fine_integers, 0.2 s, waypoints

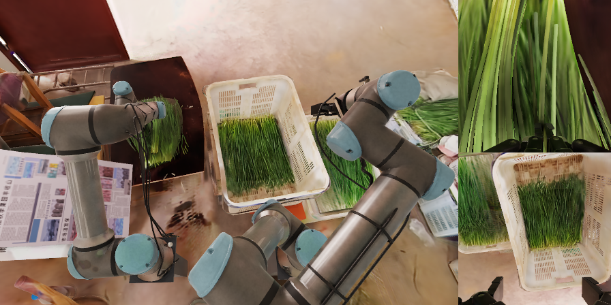R 377 -326 606, 47 3 -88, -1 100 3, 88. L 687 446 73, 0 0 -100, -24 97 0, 6. Camera -97 8 1248, 47 -3 -88, -2 -100 2
37712,-32553,60633,-39,26482,453,8754,68740,44630,7339,-3856,31139,-9,584

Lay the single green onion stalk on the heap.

37713,-32555,60637,-39,26482,453,8760,68732,45061,6513,-3871,31137,-11,574
